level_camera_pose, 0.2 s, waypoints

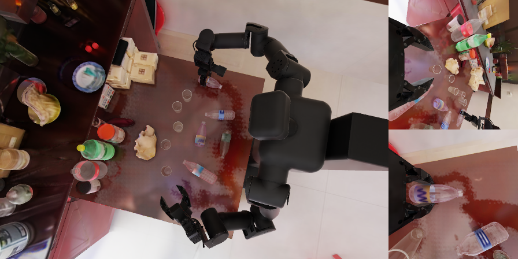R 75 1327 542, 10 99 -11, -45 -5 -89, 56. L -122 1118 -117, -47 65 60, 81 5 58, 85. Camera 1349, 0 99 17, 100 0 0
R519832385510599489455495411056 L469780221453565560581505558085

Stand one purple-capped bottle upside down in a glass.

R518828385509599489454494411015 L472781226457567561585506553084
